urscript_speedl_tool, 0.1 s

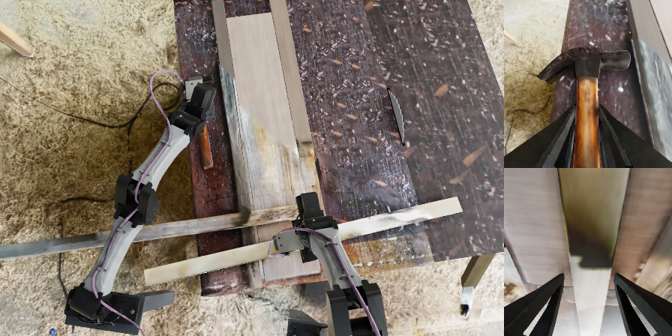R 148 1108 101, 1 100 -1, -23 1 97, 67. L -188 1118 552, -11 73 67, 99 1 16, 27. Camera 1137, -1 96 28, 100 1 0

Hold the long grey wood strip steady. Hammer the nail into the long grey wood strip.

speedl(in_tool([0.000, 0.000, 0.000, 0.00, 0.00, 0.00]), a=5) # right
rq_move(62) # right
speedl(in_tool([0.000, 0.000, 0.000, 0.00, 0.00, 0.00]), a=5) # left
rq_move(255) # left
